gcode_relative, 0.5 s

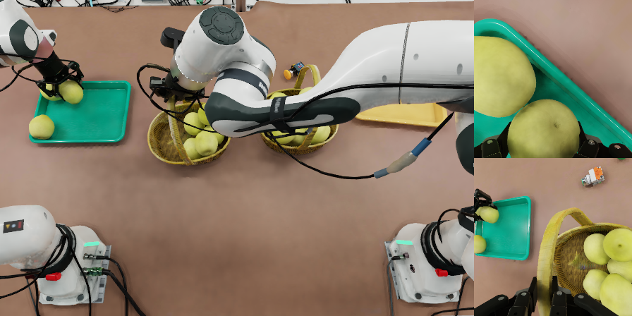R 363 199 278, 19 44 -88, 5 -90 -44, 20. L 538 620 41, -16 -7 -98, 67 -74 -5, 71. Camera -53 20 938, 35 1 -94, -1 -100 -1

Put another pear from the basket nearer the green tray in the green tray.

T1 G91 G1 X0.0 Y0.0 Z0.2 A0.0 B0.0 C0.0 S0.0
T2 G91 G1 X-0.7 Y0.0 Z0.4 A0.1 B-0.1 C0.0 S88.5
